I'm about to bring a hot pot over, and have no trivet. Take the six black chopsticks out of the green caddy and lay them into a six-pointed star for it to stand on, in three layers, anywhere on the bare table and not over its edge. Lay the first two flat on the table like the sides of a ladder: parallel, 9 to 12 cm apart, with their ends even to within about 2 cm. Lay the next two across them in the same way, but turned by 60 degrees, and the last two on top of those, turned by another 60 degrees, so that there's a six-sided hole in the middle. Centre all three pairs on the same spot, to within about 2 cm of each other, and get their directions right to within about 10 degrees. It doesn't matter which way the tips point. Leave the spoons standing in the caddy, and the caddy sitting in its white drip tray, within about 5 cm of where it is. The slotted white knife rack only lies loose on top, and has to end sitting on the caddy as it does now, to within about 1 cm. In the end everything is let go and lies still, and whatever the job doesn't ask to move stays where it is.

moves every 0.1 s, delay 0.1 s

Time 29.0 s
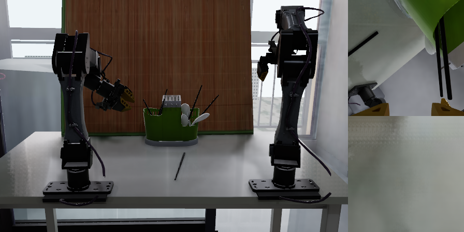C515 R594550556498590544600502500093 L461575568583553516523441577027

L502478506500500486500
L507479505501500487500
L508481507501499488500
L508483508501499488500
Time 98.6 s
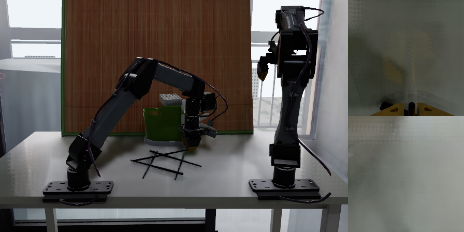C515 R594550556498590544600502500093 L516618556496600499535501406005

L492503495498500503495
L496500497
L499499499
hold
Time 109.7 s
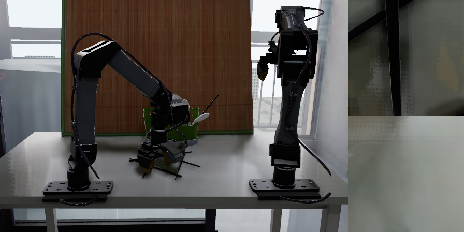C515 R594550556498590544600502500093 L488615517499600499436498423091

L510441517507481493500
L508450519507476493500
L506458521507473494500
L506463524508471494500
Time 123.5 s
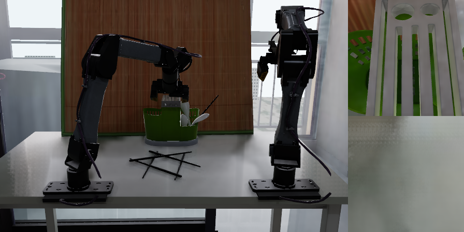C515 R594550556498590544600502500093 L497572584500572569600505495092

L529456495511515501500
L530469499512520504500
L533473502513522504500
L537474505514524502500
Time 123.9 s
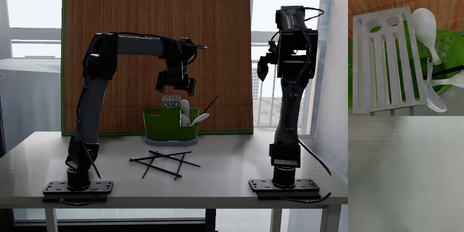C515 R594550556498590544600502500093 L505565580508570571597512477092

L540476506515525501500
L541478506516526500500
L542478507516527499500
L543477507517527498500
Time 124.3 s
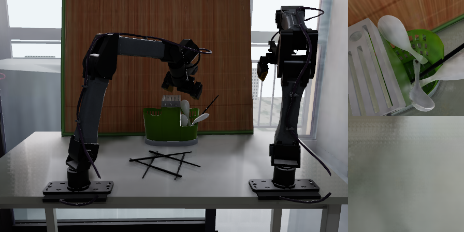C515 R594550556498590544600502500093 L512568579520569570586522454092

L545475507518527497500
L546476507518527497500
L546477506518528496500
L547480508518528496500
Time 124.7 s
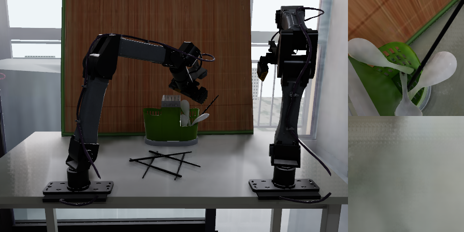C515 R594550556498590544600502500093 L520568578534565568570531435092

L546485508517527497500
L539485509515520495500
L536490513512514495500
L533498516510510495500
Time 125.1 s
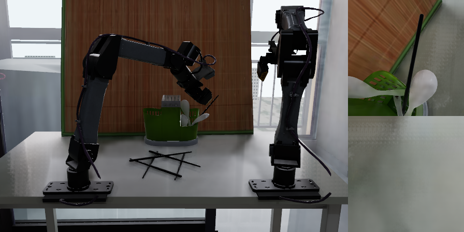C515 R594550556498590544600502500093 L527567578547561564553538425092

L532500518508508495500
L530495518508506493500
L528488519509505491500
L528481519510504490500
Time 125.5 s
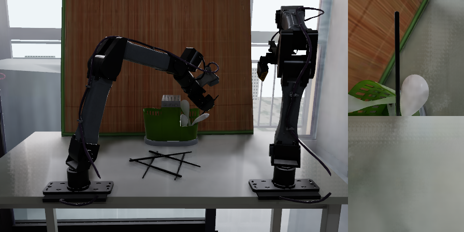C515 R594550556498590544600502500093 L531574578549563560546540421092

L528480520510504490500
L528481520509504490500
L527482519509503490500
L524481518509502490500
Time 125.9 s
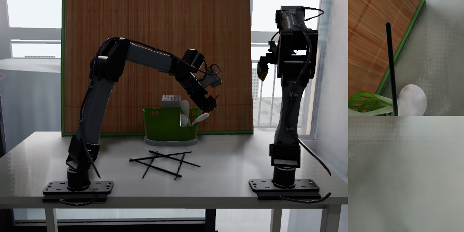C515 R594550556498590544600502500093 L534575579551562559543541420092

L521480517508501490500
L520478516508501490500
L520478516508500490500
L519479516508500490500
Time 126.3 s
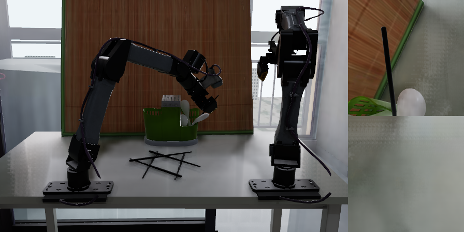C515 R594550556498590544600502500093 L534575579552562559542542419092

L519479516508500490500
L516482514507500491500
L512484511506500492500
L508487507504500494500
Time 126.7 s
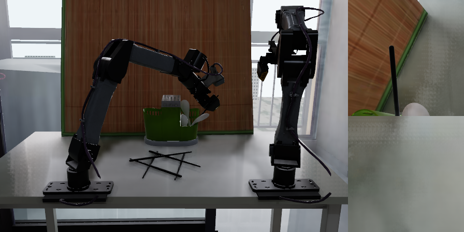C515 R594550556498590544600502500093 L538572582555557561544543421092

L505489505503500496500
L503493504502500497500
L501498502
L499502501
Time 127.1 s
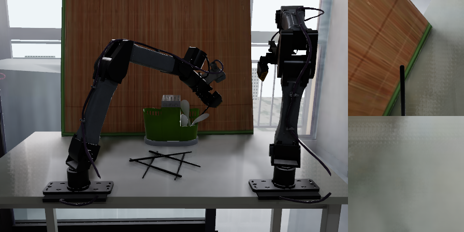C515 R594550556498590544600502500093 L539569583557553563545543422092

L498504500
L498505500
L498505500
L498505500
L498504500
L498504499
L499504499
L499504499
L503508505499500501460
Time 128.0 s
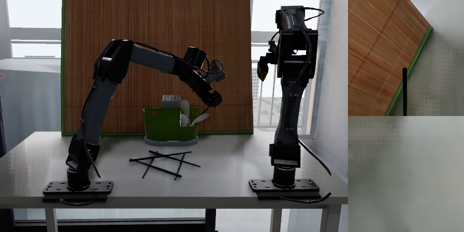C515 R594550556498590544600502500093 L539569583558552563546543422092

L507511511499500501460
L509512514499500501460
L510504515501500500475
L509494512502500498485
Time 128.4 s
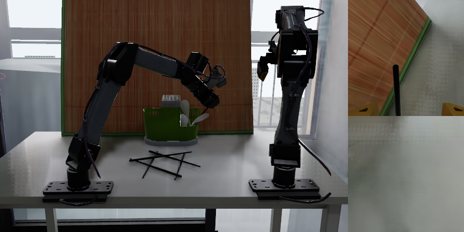C515 R594550556498590544600502500093 L541576587556556562544543421031

L508489510502500498500
L508490509502500498500
L507493509
L506496508
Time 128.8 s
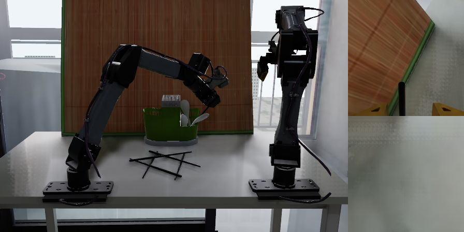C515 R594550556498590544600502500093 L543576589556554562545543422028

L506497508
L504494505
L503492503
L502491502
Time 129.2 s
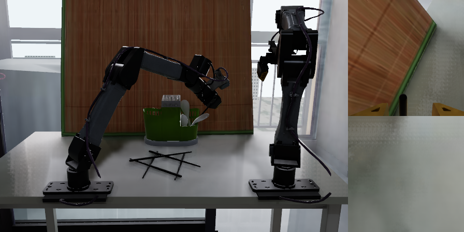C515 R594550556498590544600502500093 L544577591556555562545543422028

L502491501
L502492501
L501492501
L501493501
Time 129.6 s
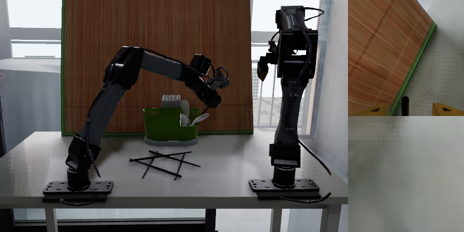C515 R594550556498590544600502500093 L545576591557554563545543422028

L500497500
hold
L499503499
L499503499
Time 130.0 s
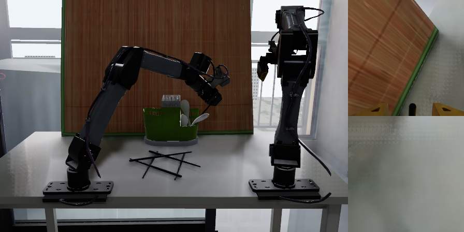C515 R594550556498590544600502500093 L545574592557553563546543422028

hold
hold
hold
L500501500500500500471
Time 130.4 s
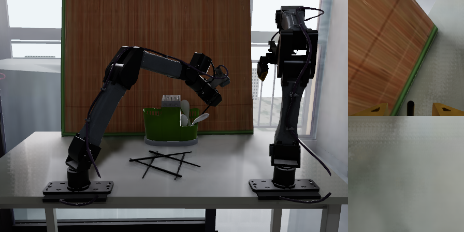C515 R594550556498590544600502500093 L545575591557554563545543422028

L500501500500500500471
L500500500500500500490
L500500500500500500495
L500500500500500500495
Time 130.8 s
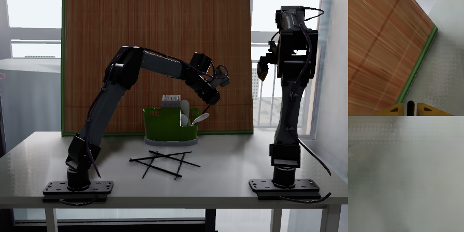C515 R594550556498590544600502500093 L545575591557554563545543422005

L500500500500500500495
L503494500
L505488500501499500495
L510477499502498500495
L513468498503497499495
L518458496504496499495
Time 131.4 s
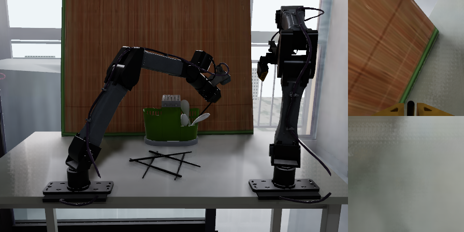C515 R594550556498590544600502500093 L546572592557554563545543422005

L522454492505495499495
L526451485507496498495
L525453480507496497495
L522455475507499496495
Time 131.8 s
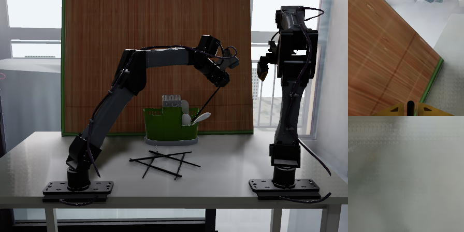C515 R594550556498590544600502500093 L556552590560544567548547426005

L519455473507501495495
L516455469507504495495
L516454465507506494495
L511470474505504496495
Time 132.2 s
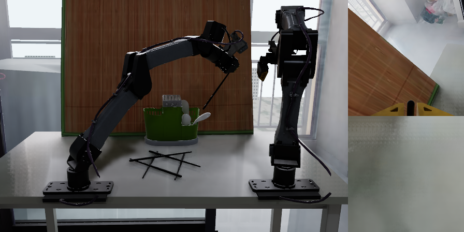C515 R594550556498590544600502500093 L562536581567534566548548427005

L507486483503502499495
L502497492
L500497496
L500496496
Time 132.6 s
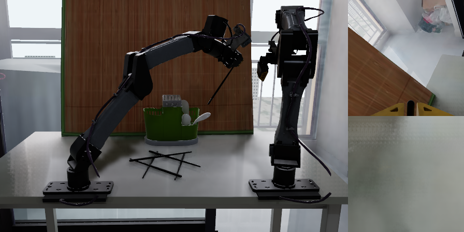C515 R594550556498590544600502500093 L564533578569532565547549426005

L500496496
L500496496
L500496497
L500497497
L499496499
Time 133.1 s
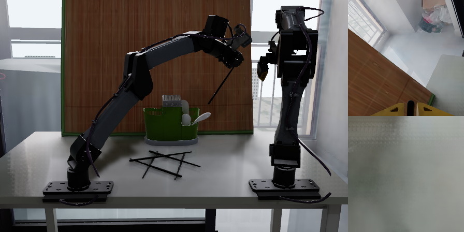C515 R594550556498590544600502500093 L564533577569532565546550427005

L498497500
L498497501
L498497500
L499497500
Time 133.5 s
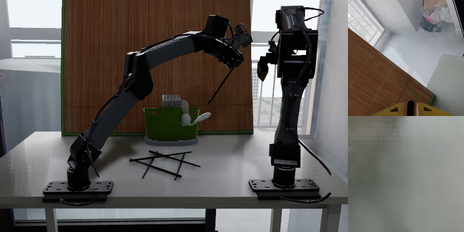C515 R594550556498590544600502500093 L564533577568532566547550427005

L499497500
L499497500
L499497500
L499497500
L499497500
L498498488497502500495
L497499476493503501495
L491508467488503505495
L486512460484502507495
L485513467485501506495
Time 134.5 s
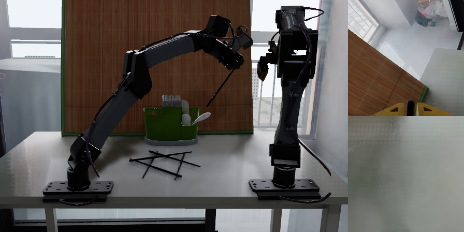C515 R594550556498590544600502500093 L563536570567540562543547423005

L481521471484500508495
L479531474482499511495
L481530477484499510495
L480532474483499511495
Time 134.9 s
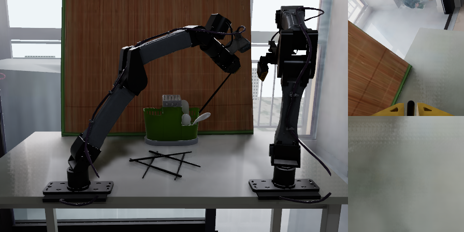C515 R594550556498590544600502500093 L558543564562554557540541418005

L478534472483499512495
L479528473484499510495
L478530473484499511495
L477532472483499511495
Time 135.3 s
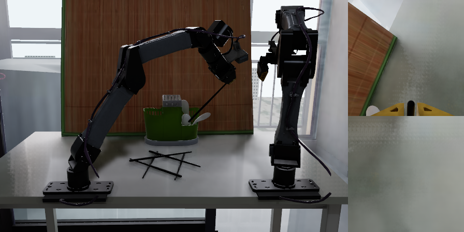C515 R594550556498590544600502500093 L552553559553568551537536414005

L479530473484499510495
L477532472483499511495
L477533471483499512495
L477530473484499511495
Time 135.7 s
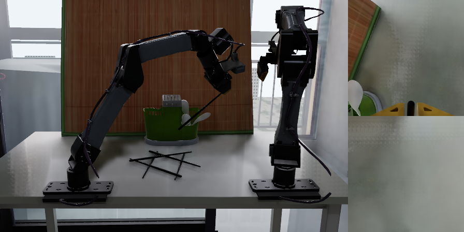C515 R594550556498590544600502500093 L547563554543579543534530411005

L476532472483498512495
L474533470483498513495
L476529471484498512495
L475532470483498513495
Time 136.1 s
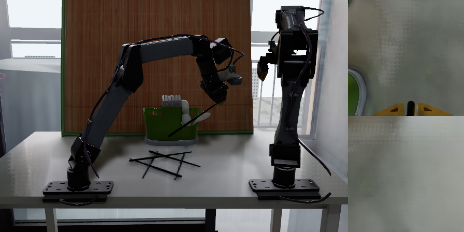C515 R594550556498590544600502500093 L541573549532589534533523408005

L474534470482498514495
L474533472483497513495
L473537470482497515495
L472540469482497516495
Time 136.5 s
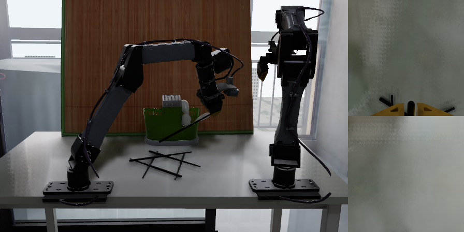C515 R594550556498590544600502500093 L535581544521595524532517407005

L473537471483497515495
L473541470482497516495
L473544470482497517495
L473545470482496518495
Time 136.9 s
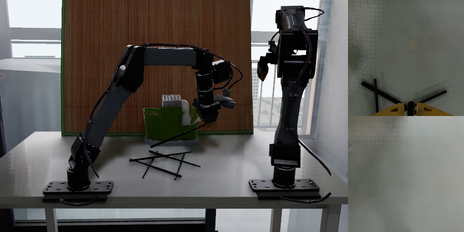C515 R594550556498590544600502500093 L530590539511598515533510406005

L474552472483497517495
L477555474484497516495
L480555477486497514495
L487547481488497511495
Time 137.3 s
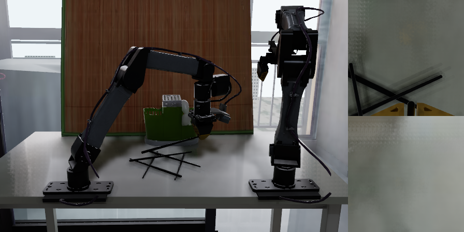C515 R594550556498590544600502500093 L523601534499600505533505406005

L492534485491497507495
L495531487492498506495
L495530488493498505495
L494531488493498506495
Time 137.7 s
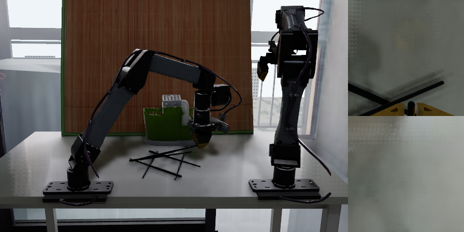C515 R594550556498590544600502500093 L524606534498600504534504406005

L493531487492498506495
L493526487492498506495
L493526487493498506495
L492526488493498506495
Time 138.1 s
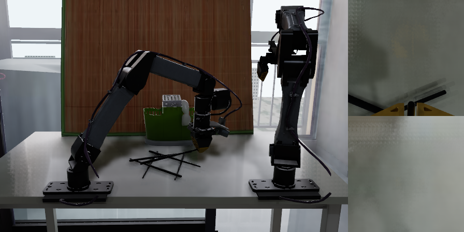C515 R594550556498590544600502500093 L524610534498600504534504406005

L492528487493498507495
L491528487493498507495
L491525487493498507495
L490523487492498507495
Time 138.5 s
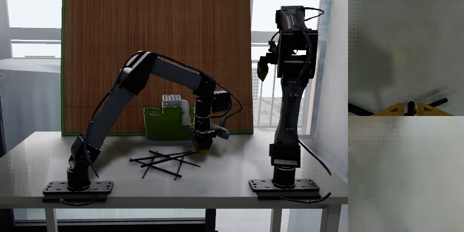C515 R594550556498590544600502500093 L524612534498600504534504406005

L491520488493498507495
L491519488493499507495
L490519488493499507495
L490519488493498507495
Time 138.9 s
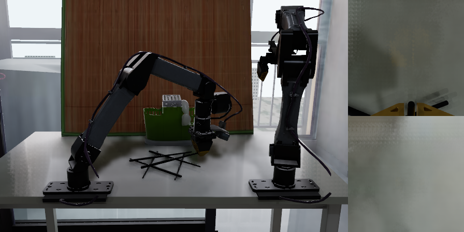C515 R594550556498590544600502500093 L524613533498600503534504406005

L491516488493498506495
L492510490495499505495
L493503493497500503495
L494499496498500502495
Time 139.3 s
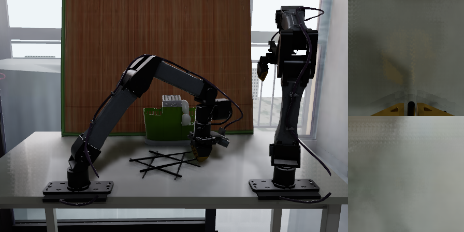C515 R594550556498590544600502500093 L523618531494600498535500406005

L495498497
L497497499
L498497500
L499498501
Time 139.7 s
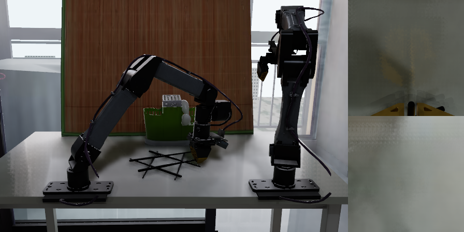C515 R594550556498590544600502500093 L522618530492600497535500406005

L500498501
L500498502
L500498501
L500498501
L500498502
L501497502
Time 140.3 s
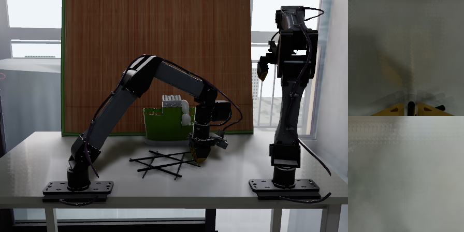C515 R594550556498590544600502500093 L521618530492600497535500406005

L501497502
L502495502501500499514
L502494501501500499514
L502488501501500500512
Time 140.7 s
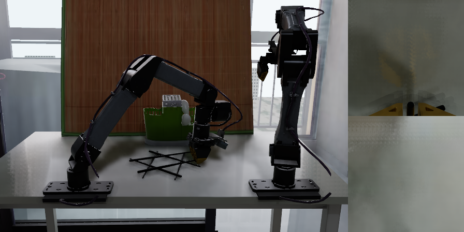C515 R594550556498590544600502500093 L521618530492600497535500406012

L502481502
L501467502501500498500
L499456503502500496500
L489444503503500493500
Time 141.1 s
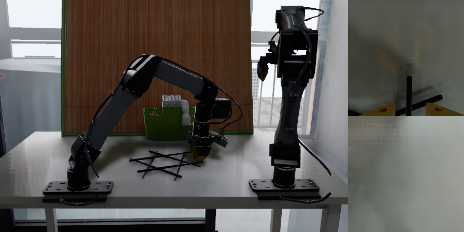C515 R594550556498590544600502500093 L521614530490599496535499406018

L482432502504500490500
L472430502505501486500
L463437501505501486500
L457447500505501486500
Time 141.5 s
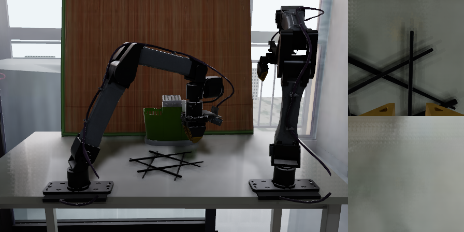C515 R594550556498590544600502500093 L513593529503600501536500407018

L460452500505502485500
L461455499506502483500
L462455499508503481500
L461456498509503480500
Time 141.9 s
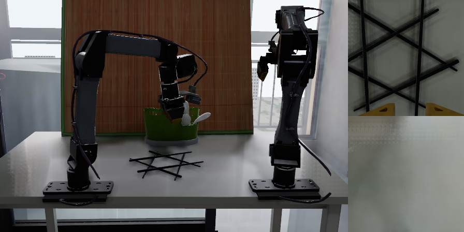C515 R594550556498590544600502500093 L496579528516599506537499407018

L462456497510503479500
L462458496511503478500
L462460493511503478500
L478473496508504484500
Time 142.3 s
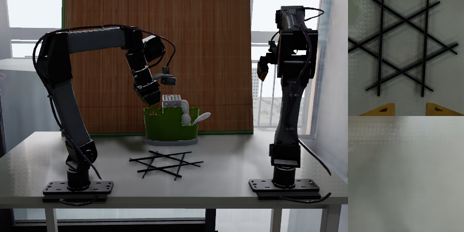C515 R594550556498590544600502500093 L480565526536592516539500408018

L494485498505505491500
L507497502502506496500
L509500504501504498500
L508500505501503498500
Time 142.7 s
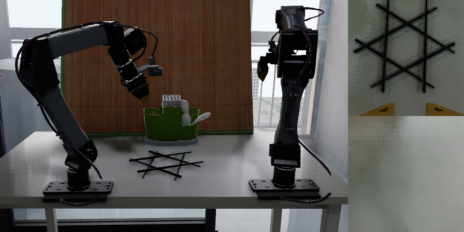C515 R594550556498590544600502500093 L477562524542589518537501407018

L508499506502502497500
L507498506502502497500
L506497506502501497500
L505496506503500497500
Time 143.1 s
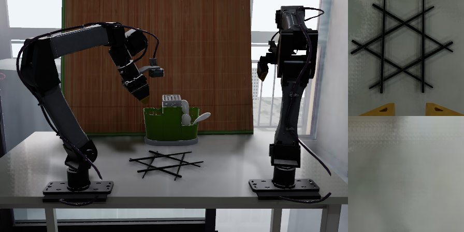C515 R594550556498590544600502500093 L477562524542589516535500406018

L504497505502500498500
L503497503
L501498502
hold
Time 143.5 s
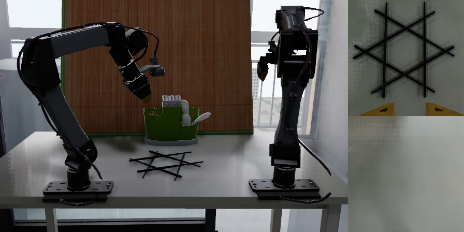C515 R594550556498590544600502500093 L478562525544588517535501406018

hold
hold
hold
hold
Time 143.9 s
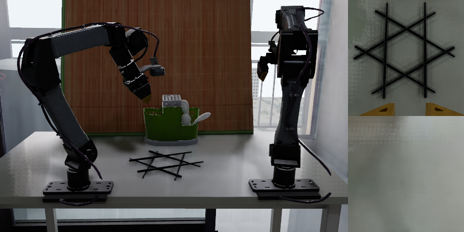C515 R594550556498590544600502500093 L478562525544588517535501406018

hold
hold
hold
hold
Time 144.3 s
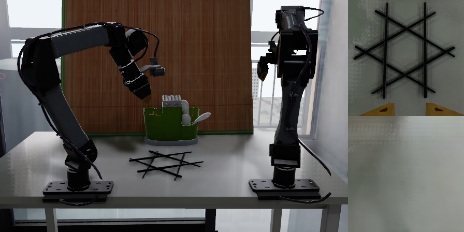C515 R594550556498590544600502500093 L478562525544588517535501406018

hold
hold
hold
hold
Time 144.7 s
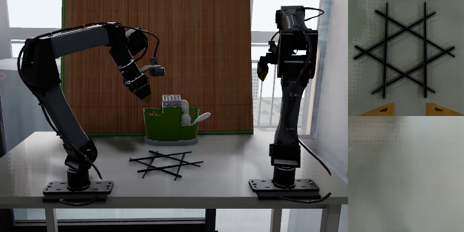C515 R594550556498590544600502500093 L478562525544588517535501406018

done
